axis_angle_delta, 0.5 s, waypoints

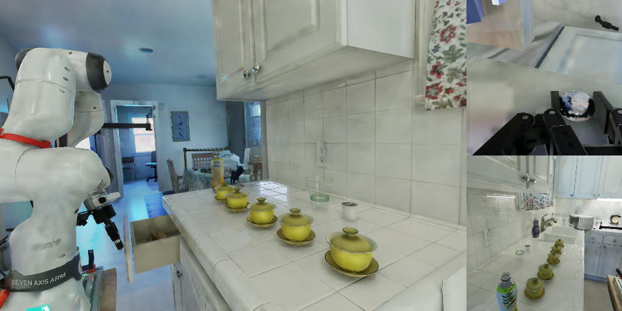R 140 354 -130, 32 -33 -89, 3 94 -34, 35. Camera 149 -623 280, 47 88 -9, 88 -47 -5

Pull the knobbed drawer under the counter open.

position: -1.5 -0.3 0.1; rotation: -0.18 0.94 0.29 1.5; gripper: 0.6
